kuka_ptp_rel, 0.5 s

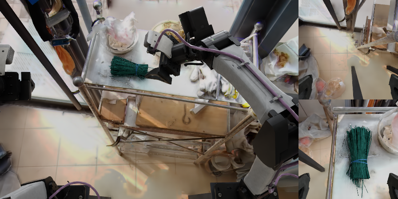R joints 26 108 96 -43 -40 -42, 375 -8 128, 12 77 -63, 99 -16 -1, 89. L joints 13 75 90 -79 5 12, 274 357 192, 43 1 -90, -1 -100 -1, 90. Camera -14 4 792, 37 -1 -93, -2 -100 0

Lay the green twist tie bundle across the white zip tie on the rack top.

R: PTP_REL {A1 -0.09, A2 0.00, A3 0.08, A4 -0.14, A5 -0.04, A6 -0.09}
R: GRIP(89.6)
